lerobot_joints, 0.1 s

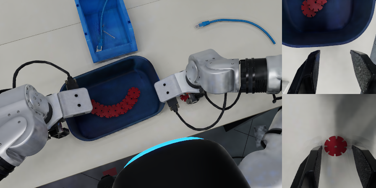R joints -75 -65 84 -24 27 56 47, 237 -153 14, -1 6 -100, 100 1 -1, 41. L joints -76 71 -63 -31 -15 63 -75, 242 149 97, 0 -12 -99, -100 -1 1, 42. Camera 75 26 693, 28 -10 -96, -32 -95 0
{"right_j1.pos": -75.4, "right_j2.pos": -65.4, "right_j3.pos": 83.6, "right_j4.pos": -23.8, "right_j5.pos": 27.0, "right_j6.pos": 56.5, "right_j7.pos": 47.4, "right_grip.pos": 49, "left_j1.pos": -75.9, "left_j2.pos": 71.2, "left_j3.pos": -62.7, "left_j4.pos": -30.7, "left_j5.pos": -15.2, "left_j6.pos": 62.9, "left_j7.pos": -74.9, "left_grip.pos": 50}

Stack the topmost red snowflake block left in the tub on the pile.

{"right_j1.pos": -75.7, "right_j2.pos": -74.0, "right_j3.pos": 82.0, "right_j4.pos": -25.9, "right_j5.pos": 28.4, "right_j6.pos": 54.1, "right_j7.pos": 49.8, "right_grip.pos": 48, "left_j1.pos": -78.2, "left_j2.pos": 62.0, "left_j3.pos": -62.5, "left_j4.pos": -30.1, "left_j5.pos": -16.0, "left_j6.pos": 77.0, "left_j7.pos": -72.1, "left_grip.pos": 54}
